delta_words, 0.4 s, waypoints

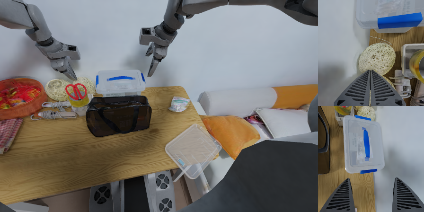R -7 369 636, -27 90 35, -16 -40 90, 118. L -422 500 613, 2 96 27, 30 25 -92, 0. Base. Head -15 49. Camera 633, 10 73 67, 99 -14 0

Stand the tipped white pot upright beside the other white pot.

R near 1 tipaway 0 open 2 L left 2 up 4 near 2 tipnear 1 B500500500 E500498
